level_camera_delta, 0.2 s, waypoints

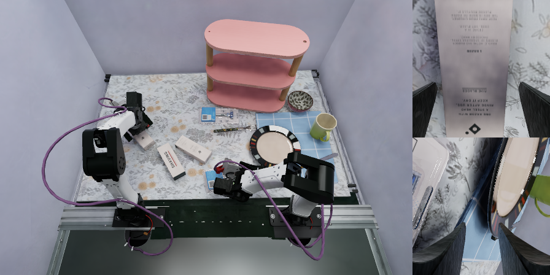R 196 907 365, 33 52 78, 30 -85 44, 31. L -337 909 558, -36 86 37, 72 0 69, 80. Camera 943, -2 87 50, 100 2 0

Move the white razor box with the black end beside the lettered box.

R500500500500500500499 L502510493498501498493
